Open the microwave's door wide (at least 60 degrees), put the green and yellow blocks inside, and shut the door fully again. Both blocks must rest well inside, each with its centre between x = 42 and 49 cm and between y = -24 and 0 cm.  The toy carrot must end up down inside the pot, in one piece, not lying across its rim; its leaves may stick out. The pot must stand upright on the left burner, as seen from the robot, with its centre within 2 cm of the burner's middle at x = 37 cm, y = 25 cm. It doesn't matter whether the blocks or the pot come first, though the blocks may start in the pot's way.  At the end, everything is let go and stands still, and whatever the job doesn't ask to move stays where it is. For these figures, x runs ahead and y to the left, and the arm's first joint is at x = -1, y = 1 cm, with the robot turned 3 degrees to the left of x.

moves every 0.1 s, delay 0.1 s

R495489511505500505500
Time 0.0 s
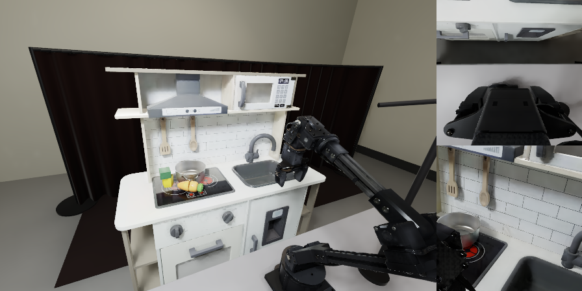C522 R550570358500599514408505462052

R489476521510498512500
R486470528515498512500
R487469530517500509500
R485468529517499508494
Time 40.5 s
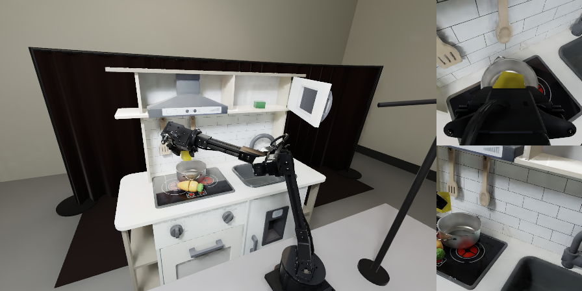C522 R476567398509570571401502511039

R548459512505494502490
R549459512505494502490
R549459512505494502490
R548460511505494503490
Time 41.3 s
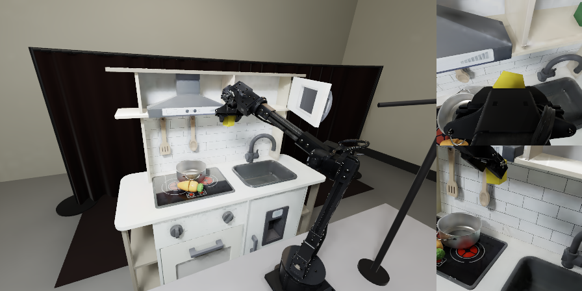C522 R514536408492562578401504487039

R546464527506495504490
R534476533505497503490
R522489538503499502490
R512498540501498501490
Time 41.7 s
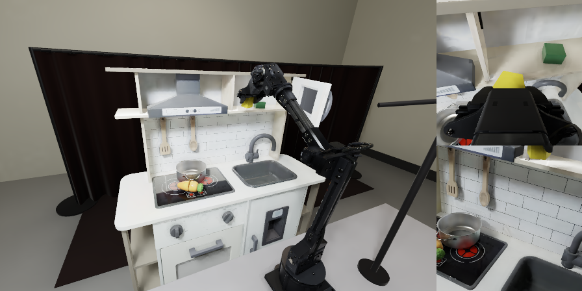C522 R526524417483556581402501479039

R508501527
R504504526500500501490
R500503528501498501490
R501505529500498500490
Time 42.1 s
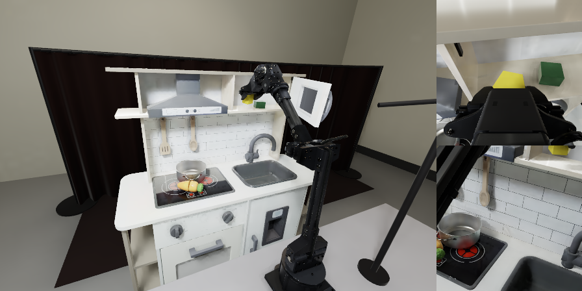C522 R527523428480554582403500476039

R501507525
R499508520
R498510516
R499509512
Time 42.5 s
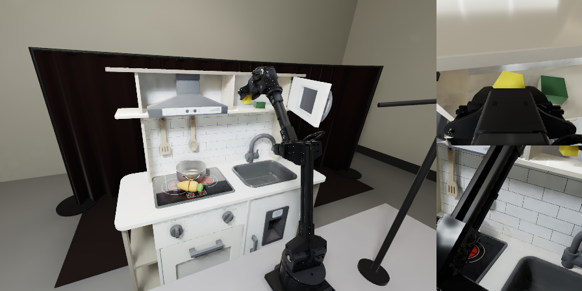C522 R527525437479554581403501475039

R499507510
R500504508
R499504507
R500504508500499501490
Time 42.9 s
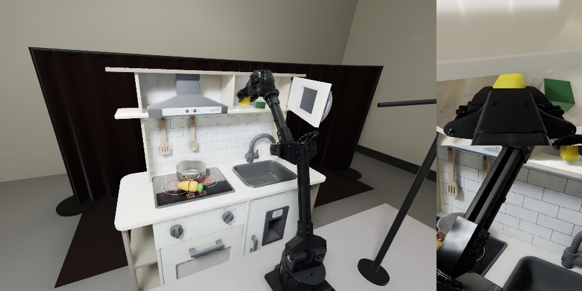C522 R526527440479555581403501475039

R500505508
R501503506
R501502503500500501514
R501500501501500501513
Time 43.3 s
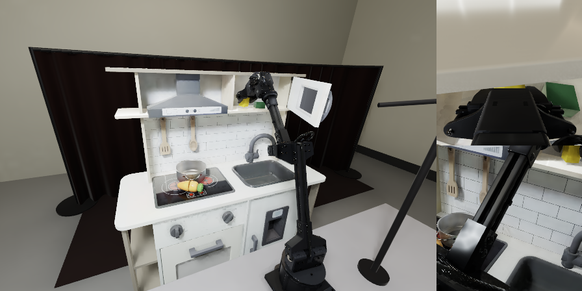C522 R526528442478555581403501474040

R501498500501500501510
hold
hold
hold
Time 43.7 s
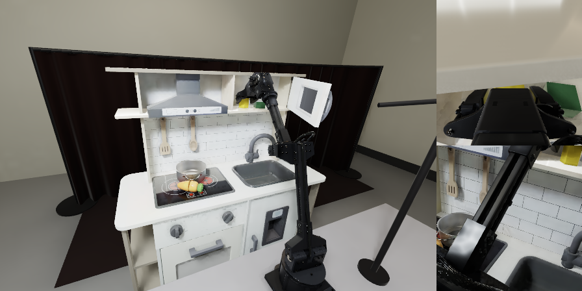C522 R526529443478555581404500474050

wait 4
R503498490502500500500
R505495480504500501500
R509488466506501502500
R511484461509501502500
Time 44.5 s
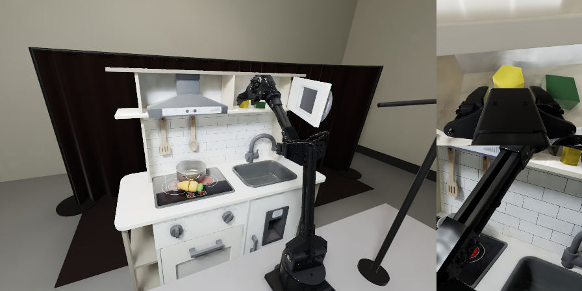C522 R528529437477551583404500474051

R508489473506501501500
R509493472507502501500
R510500469508503502500
R508499473506502502500
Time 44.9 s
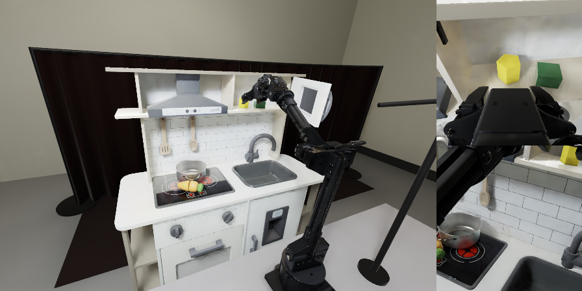C522 R531528426477543587403499475051

R512500474508502502493
R517511474509504502493
R515510477506503501490
R518508478507503501486
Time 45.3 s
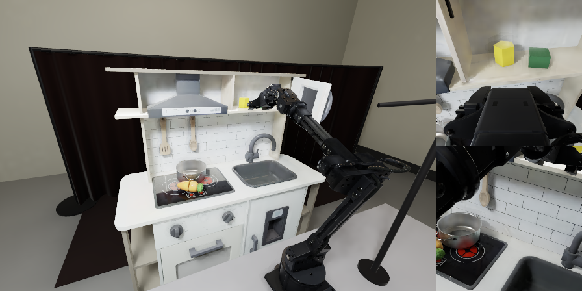C522 R535530418478535591403499477043

R520514478508504501486
R522517477508504501487
R522515478508504501486
R526515479508505501486
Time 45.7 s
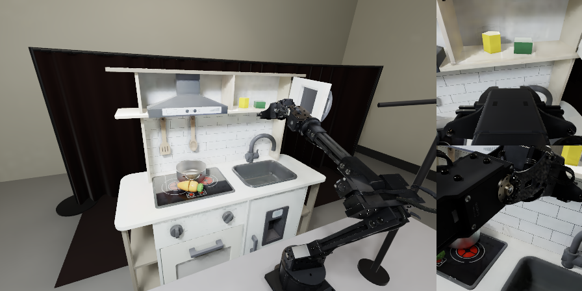C522 R543536410482525595402500482023

R526516479507505501490
R529517481507507501492
R529516484507507501500
R530515486506507501500
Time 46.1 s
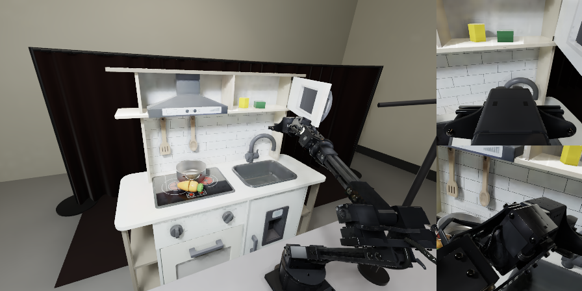C522 R552544403487516598401501487006

R531514487505508501500
R533512486505508501500
R535511485505506501500
R527507490503505501500
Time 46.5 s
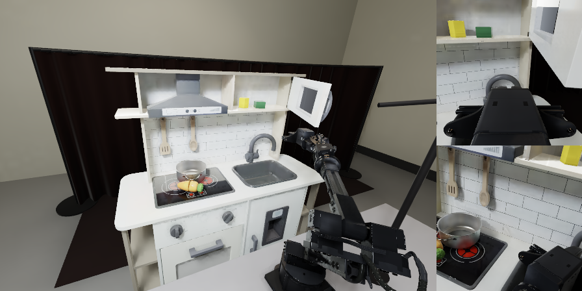C522 R564548398494507600400501494005

R529504489503506500495
R531504486504504500495
R529504489503506501500
R529500489503505501500
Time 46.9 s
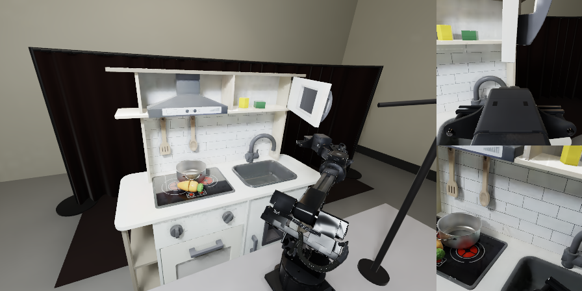C522 R577549393502500600400501502000

R530496487504502500500
R534496487504504500500
R529480490505501501500
R522459493507497501500
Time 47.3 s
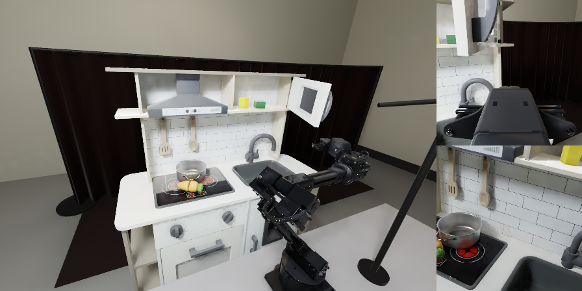C522 R586546389500494600400501500000

R510451498506495501500
R499451502505494501500
R495472503503495500500
R497493502
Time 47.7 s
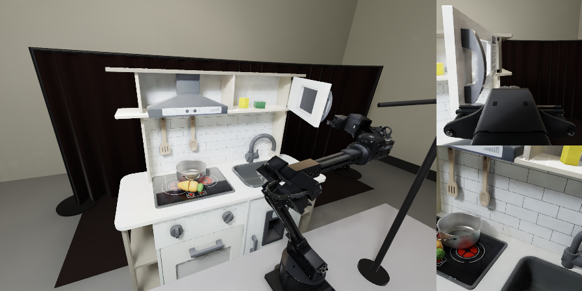C522 R588529388496486599400501496000

R500502502
R499501501
hold
hold
hold
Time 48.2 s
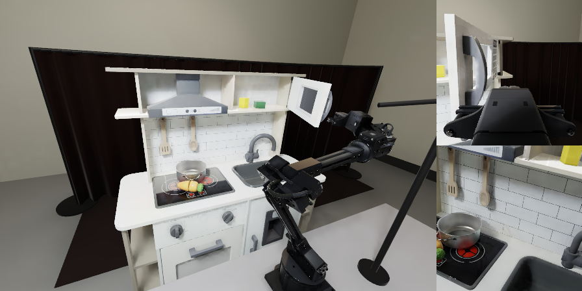C522 R588528388495485599400500495000

hold
R486501501499493500500
R473500502498488500500
R465498503497485500500
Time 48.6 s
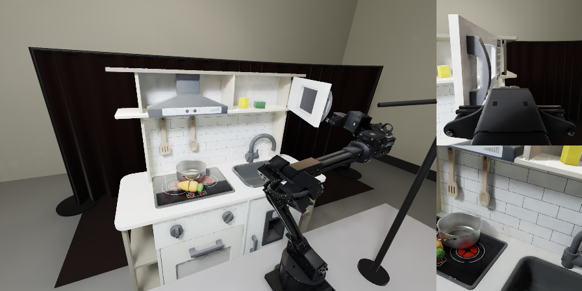C522 R586528388490486598401499489000

R461498502496484499500
R459496502495485497500
R458494503495487496500
R466495502497490496500
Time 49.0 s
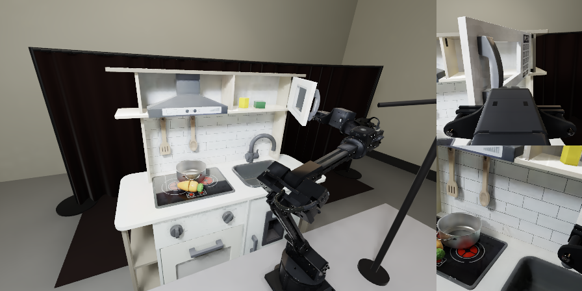C522 R572527390470492595405496470000

R467495505496492496500
R466494509494494496500
R465493507496493496500
R464492509496494496500
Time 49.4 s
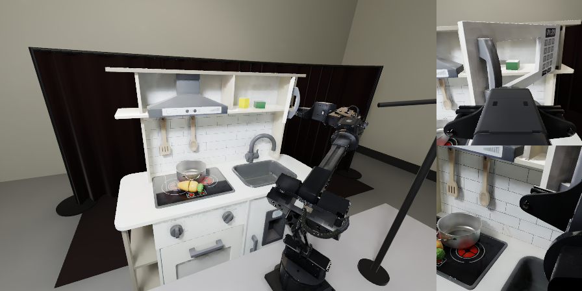C522 R559526393461501592408497461000

R465493512494496496500
R471494508497495496500
R472495510497495497500
R472496517494499497500
